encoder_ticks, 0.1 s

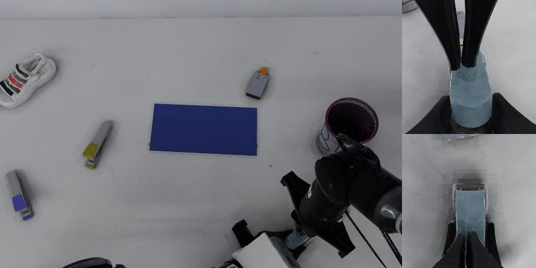R joints 27 92 -51 6 55 78, 225 -161 62, -4 7 -100, -83 -56 0, 0. L joints -71 123 -48 -16 -48 3, 210 -145 13, 50 -76 -41, -84 -55 0, 27. Camera 1 8 868, 44 0 -90, -1 -100 0
2355,3092,1466,2114,2669,2938,0,1244,3448,1499,1867,1503,2081,27

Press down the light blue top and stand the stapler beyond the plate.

2366,3102,1483,2120,2643,2952,0,1244,3448,1499,1867,1503,2081,14
